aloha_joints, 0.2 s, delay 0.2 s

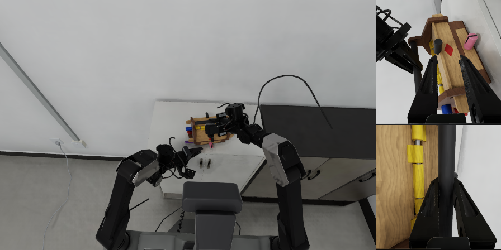R joints 27 126 -95 4 14 -80, 482 -40 125, 57 59 -57, 65 11 75, 16. L joints -33 125 -33 -83 -27 100, 353 10 80, 48 -86 -17, -3 18 -98, 25. Camera -84 50 927, 56 2 -83, 3 -100 0
[-0.581, 2.187, -0.576, -1.452, -0.476, 1.748, 0.24, 0.471, 2.193, -1.665, 0.075, 0.241, -1.390, 0.15]

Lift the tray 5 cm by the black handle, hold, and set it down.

[-0.581, 2.187, -0.576, -1.452, -0.476, 1.748, 0.24, 0.467, 2.200, -1.618, 0.025, 0.241, -1.386, 0.00]
